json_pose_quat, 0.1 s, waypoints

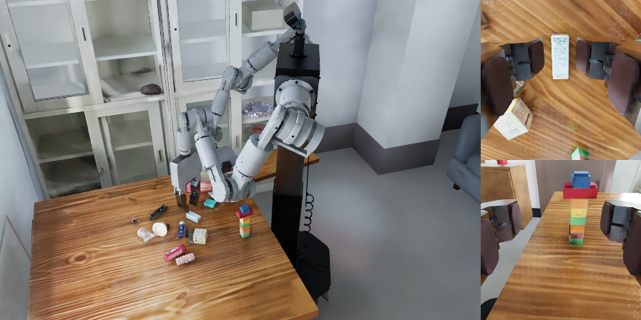R 210 193 132, -54 81 -22, 84 54 -5, 101. L 435 231 64, 1 0 -100, -48 -88 -1, 47. Base. Camera 9 1723 1367, 11 -82 -56, -99 -13 0
{"right": {"position": [0.210, 0.193, 0.132], "rotation": [0.558, -0.385, -0.678, -0.283], "gripper": 0.101}, "left": {"position": [0.435, 0.231, 0.064], "rotation": [0.003, -0.969, 0.248, -0.003], "gripper": 0.047}, "base": [0.000, 0.000, 0.000]}

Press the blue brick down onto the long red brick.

{"right": {"position": [0.211, 0.193, 0.132], "rotation": [0.557, -0.386, -0.680, -0.281]}, "left": {"position": [0.436, 0.231, 0.064], "rotation": [0.000, -0.967, 0.253, -0.001], "gripper": 0.050}}
